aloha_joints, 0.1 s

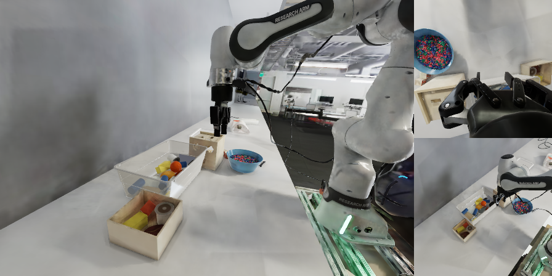R joints 3 -13 0 -129 7 111 11, 456 44 214, -9 11 -99, 19 98 9, 63. Camera 358 622 366, 24 -93 -28, -96 -27 8
[0.044, -0.231, -0.002, -2.252, 0.115, 1.945, 0.196, 0.72]

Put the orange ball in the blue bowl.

[0.032, -0.070, 0.010, -2.111, 0.082, 1.991, 0.333, 0.71]
